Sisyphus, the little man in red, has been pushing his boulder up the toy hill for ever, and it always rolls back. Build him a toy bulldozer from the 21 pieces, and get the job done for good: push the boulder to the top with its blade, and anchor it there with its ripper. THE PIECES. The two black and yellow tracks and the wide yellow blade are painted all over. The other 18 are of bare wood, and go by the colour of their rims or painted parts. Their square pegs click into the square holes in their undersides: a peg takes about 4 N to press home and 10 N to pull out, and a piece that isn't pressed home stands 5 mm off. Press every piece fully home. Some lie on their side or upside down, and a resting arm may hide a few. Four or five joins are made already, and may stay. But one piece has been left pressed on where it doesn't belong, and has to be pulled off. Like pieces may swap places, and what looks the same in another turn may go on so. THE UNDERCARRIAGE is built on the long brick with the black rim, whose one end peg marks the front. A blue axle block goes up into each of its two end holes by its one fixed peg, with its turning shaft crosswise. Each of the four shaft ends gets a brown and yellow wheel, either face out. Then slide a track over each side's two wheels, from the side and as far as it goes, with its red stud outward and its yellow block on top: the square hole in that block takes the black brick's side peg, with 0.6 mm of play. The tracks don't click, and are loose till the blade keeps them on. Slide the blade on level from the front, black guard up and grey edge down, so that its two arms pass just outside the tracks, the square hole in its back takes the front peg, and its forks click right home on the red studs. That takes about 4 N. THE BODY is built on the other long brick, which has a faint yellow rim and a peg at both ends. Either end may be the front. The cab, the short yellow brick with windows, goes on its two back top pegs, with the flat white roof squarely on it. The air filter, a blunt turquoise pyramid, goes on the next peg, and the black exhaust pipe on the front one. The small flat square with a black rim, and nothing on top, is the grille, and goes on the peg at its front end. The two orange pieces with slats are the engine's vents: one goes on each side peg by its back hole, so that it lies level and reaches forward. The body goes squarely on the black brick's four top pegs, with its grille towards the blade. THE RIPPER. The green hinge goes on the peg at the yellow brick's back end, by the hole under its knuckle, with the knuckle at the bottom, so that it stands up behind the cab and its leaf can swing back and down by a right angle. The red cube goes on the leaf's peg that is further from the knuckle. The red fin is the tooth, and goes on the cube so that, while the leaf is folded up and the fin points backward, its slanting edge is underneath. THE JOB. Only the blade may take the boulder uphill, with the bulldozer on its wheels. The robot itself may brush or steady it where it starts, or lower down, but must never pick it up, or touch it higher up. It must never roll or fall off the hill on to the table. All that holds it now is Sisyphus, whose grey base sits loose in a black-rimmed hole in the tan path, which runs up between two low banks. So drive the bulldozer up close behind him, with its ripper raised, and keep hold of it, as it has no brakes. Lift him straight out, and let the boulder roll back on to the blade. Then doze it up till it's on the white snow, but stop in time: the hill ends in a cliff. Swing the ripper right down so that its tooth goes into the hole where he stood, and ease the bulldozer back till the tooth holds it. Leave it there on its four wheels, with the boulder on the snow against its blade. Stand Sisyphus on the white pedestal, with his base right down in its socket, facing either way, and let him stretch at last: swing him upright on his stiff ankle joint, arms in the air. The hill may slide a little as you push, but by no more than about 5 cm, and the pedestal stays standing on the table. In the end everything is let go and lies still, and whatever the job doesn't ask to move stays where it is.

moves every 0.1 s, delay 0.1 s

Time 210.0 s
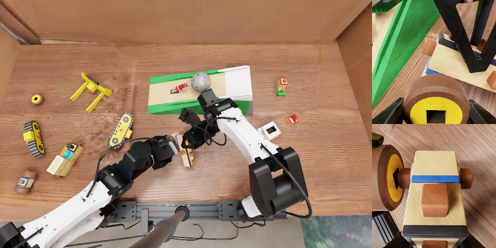C571 R497690298443579477557558558031 L484686300557558558550532419051

L500506498
L500504498
L500503498
L500503498
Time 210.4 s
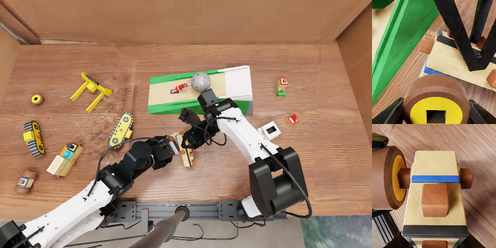C571 R497690298443579477557558558031 L484687300557559558550531419051

L500503498
L500503498
L499503498
L499503498
L499503498
L499503498
L499503499
L499503499
L498501498
L498498498
L498497499499499499490
